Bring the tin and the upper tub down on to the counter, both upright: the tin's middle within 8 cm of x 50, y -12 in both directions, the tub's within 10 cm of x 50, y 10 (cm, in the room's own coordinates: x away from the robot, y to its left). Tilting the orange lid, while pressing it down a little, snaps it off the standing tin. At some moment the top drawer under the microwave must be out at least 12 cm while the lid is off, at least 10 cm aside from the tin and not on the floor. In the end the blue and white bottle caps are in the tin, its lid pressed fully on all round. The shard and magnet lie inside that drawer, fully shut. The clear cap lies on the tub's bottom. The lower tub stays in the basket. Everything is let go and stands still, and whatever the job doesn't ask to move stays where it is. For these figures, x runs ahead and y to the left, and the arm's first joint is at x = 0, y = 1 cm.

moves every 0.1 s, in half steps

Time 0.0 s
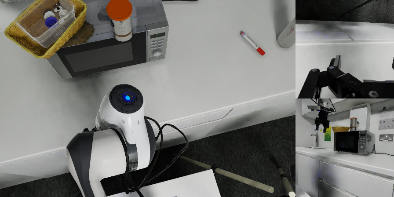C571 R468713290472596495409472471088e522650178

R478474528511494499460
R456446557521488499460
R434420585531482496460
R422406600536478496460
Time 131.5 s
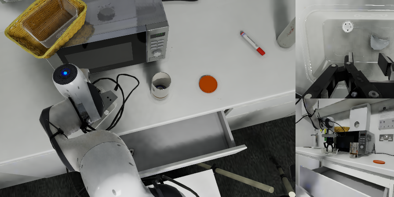C571 R447758326500600500434500425048e499641231

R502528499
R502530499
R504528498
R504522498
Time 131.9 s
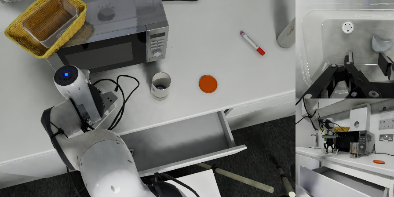C571 R446760326500600500434500425048e499642232

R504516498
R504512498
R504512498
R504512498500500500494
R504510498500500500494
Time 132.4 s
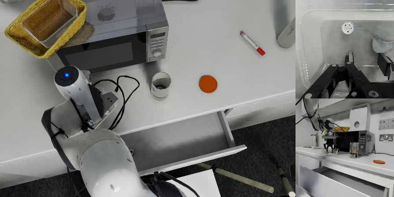C571 R447761326500600500434500425047e498642232

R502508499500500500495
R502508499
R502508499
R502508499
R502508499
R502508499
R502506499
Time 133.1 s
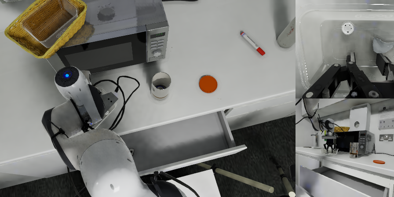C571 R447762326500600500434500425041e498642232

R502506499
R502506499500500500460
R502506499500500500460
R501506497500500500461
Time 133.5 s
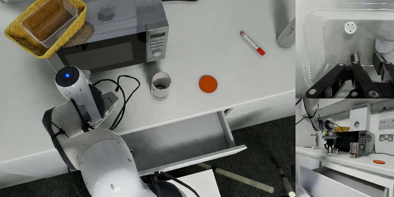C571 R447761327500600501434501425025e498642232

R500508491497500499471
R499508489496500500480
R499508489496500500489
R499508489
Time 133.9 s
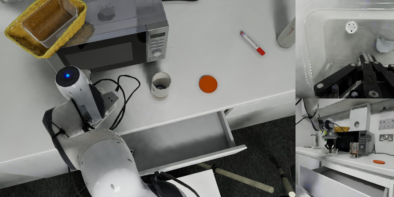C571 R447761327500600502434501425000e499642232

R499508489
R499508489
R499508489
R499508489
R499508489
R499508489
R499508489
R499508489
R499508489
R499508489
R499508489
R499508489
R499508489
R499508489
R499508489
R499508489
R499508489
R499508489
R499508489
R499508489
R500492487497516499500
R501478484497532499500
R500464482497546499540
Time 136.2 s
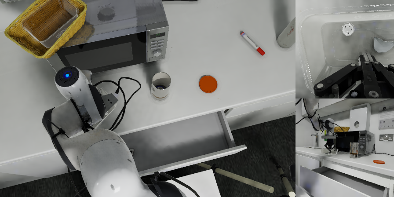C571 R447761326500600500428501430001e499642232

R501450484498552501540
R501436488501554502540
R501424493504556503536
R501426488505556502528
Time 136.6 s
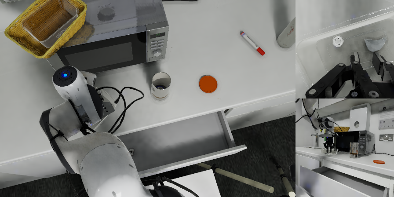C571 R447758323501600498413500452034e500641229

R501430484505556502519
R503446474505556502510
R507460463504556503500
R508490471504540503500
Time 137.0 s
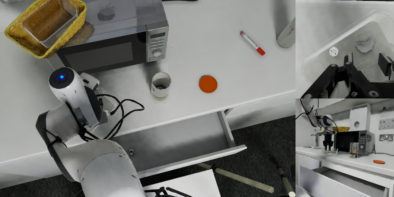C571 R447754319501600498403501476049e501640225

R509508482505526502500
R507508497505514502500
R503510507506508504500
R500508513509504505500
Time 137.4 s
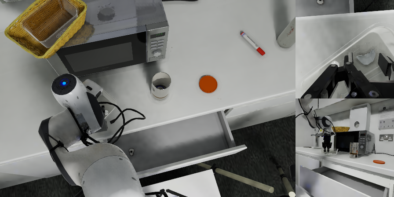C571 R448758315502600496401501483049e502640224

R497506517509504505500
R495506518509504505500
R493504519506504504500
R494500520506502504500
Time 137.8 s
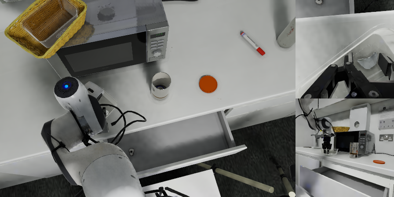C571 R449761315502600497401501484049e501640225

R494502520506502504500
R494508520506502504500
R494510520506502504500
R493508519506502504500
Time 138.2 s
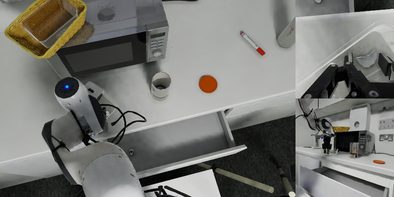C571 R449762315501600498401501484049e501640225

R495504518506502504500
R495502518506502504500
R496502515505502502500
R496502515505502502493
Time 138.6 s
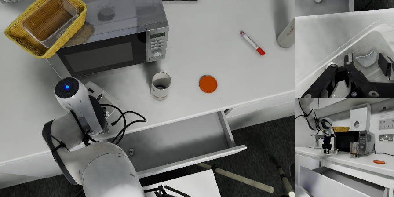C571 R448762315501600498401501484048e501640225

R496502515505502502493
R498504514505502502495
R503504516
R503504516
R503504516
R503504516
R503504516
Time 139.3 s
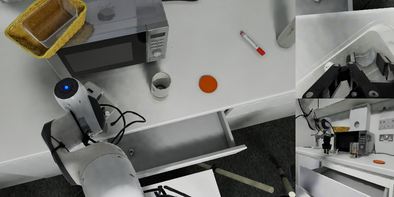C571 R448762316500600499401500484041e501640225

R502504514
R503504510
R501504506502500499460
R500504504500500500460
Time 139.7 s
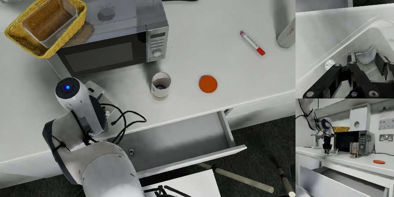C571 R448762317500600500401500484036e501640225

R502504504500500500461
R504506503499500498467
R504506503499500498467
R504506503499500498467
R504506503
R504506503
R504506503
R504506503
R504506503
R504506503
R504506503
R504506503
R504506503
R504506503
R504506503
R504506503
R504506503
R504506503
R504506503
R504506503
R504506503
R504466503
R502428504
